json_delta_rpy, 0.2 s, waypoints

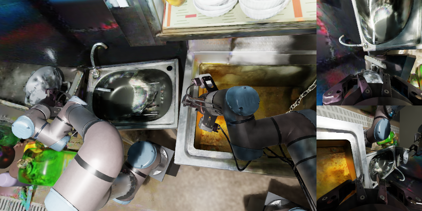R 243 168 223, 7 56 -82, -10 83 55, 50. L 87 802 168, 58 44 -68, -73 -8 -68, 55. Camera 0 1 1023, 23 33 -91, 41 -89 -22

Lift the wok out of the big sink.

{"right": {"position": {"x": 0.2, "y": 23.8, "z": -4.9}, "rotation": {"roll": 1.9, "pitch": 1.2, "yaw": 1.0}, "grip": 0.58}, "left": {"position": {"x": -11.2, "y": 16.4, "z": -9.7}, "rotation": {"roll": -1.9, "pitch": -1.7, "yaw": 5.0}, "grip": 0.62}}
